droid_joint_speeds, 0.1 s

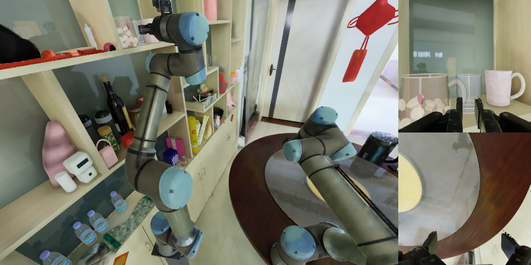R joints -71 -54 -113 -78 82 18, 374 -359 411, 45 1 -89, 0 100 1, 88. L joints -107 -87 -42 -41 157 190, 338 317 1014, 65 76 7, 76 -65 -1, 19. Camera -357 -14 996, 81 19 -55, 17 -98 -9

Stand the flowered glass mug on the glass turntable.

[0.00, 0.00, 0.00, 0.00, 0.00, 0.00, 0.00, 0.04, -0.02, 0.00, 0.13, -0.02, 0.10, 0.78]
